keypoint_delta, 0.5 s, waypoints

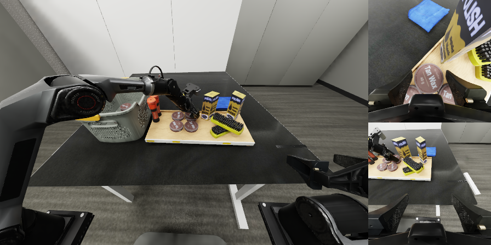R 309 237 124, -1 63 78, 100 -1 2, 106. L 41 357 466, 47 81 36, 62 -1 -78, 83. Camera 439, -1 68 73, 100 1 0

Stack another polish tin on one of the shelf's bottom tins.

R500500500501500500501499500 L477406501502501495497502502
